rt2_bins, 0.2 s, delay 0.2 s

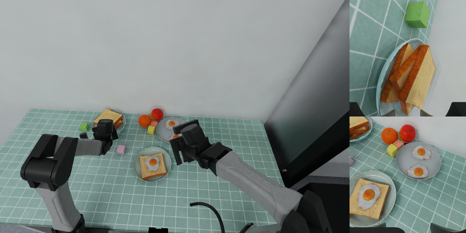R 299 -80 155, 63 30 -72, 46 -89 2, 74. L 490 292 57, 75 37 -55, 49 25 83, 40. Camera -77 -32 828, 65 1 -76, 4 -100 3

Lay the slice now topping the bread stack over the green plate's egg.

0 128 128 128 128 128 128 0 128 128 128 127 127 128 115
